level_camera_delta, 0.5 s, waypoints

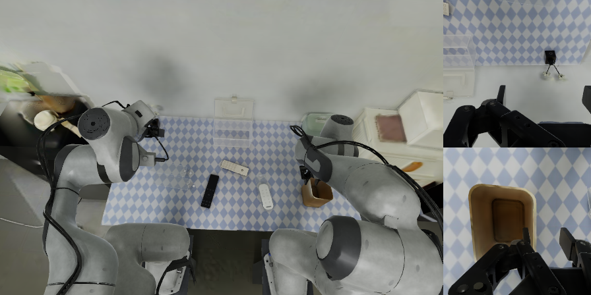R 381 962 364, -2 97 -25, -100 0 5, 40. L -259 725 455, 2 88 48, -100 -1 6, 87. Camera 1136, 1 88 48, 100 -1 0

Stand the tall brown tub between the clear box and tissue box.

R509502503499499499501
